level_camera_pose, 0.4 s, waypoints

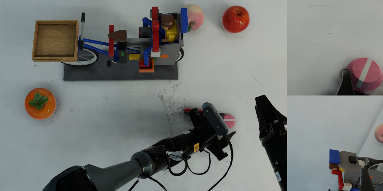R 245 691 230, -22 14 97, 29 95 -7, 31. L 216 911 247, 75 50 43, 50 0 -87, 49. Camera 934, 0 94 34, 100 0 0
R561673307478514597529595493031 L554728312575550543550500413049

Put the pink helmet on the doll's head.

R561673307478514596529595493031 L556729315574550544551500414051
